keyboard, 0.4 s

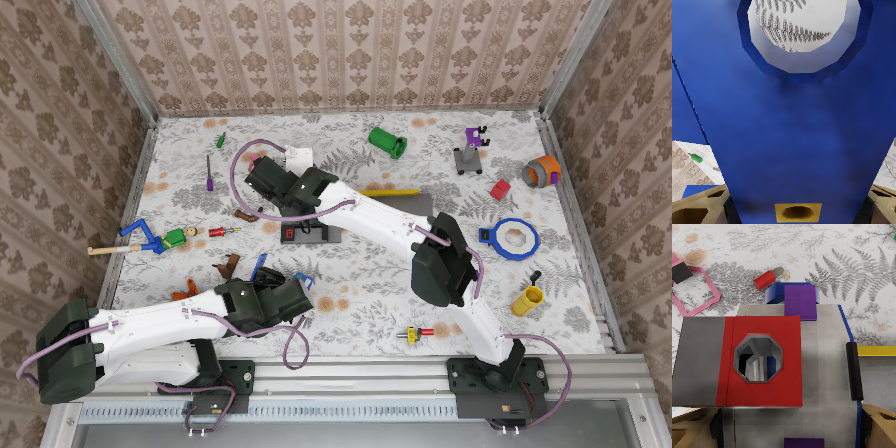R -95 778 529, 0 70 71, 100 -1 1, 56. L -181 864 325, -10 78 61, -40 53 -75, 48. Camera 948, -3 87 49, 100 3 0

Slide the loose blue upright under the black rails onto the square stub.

R> x40 L> d13 r6 s2 i5 q9 l10 x45
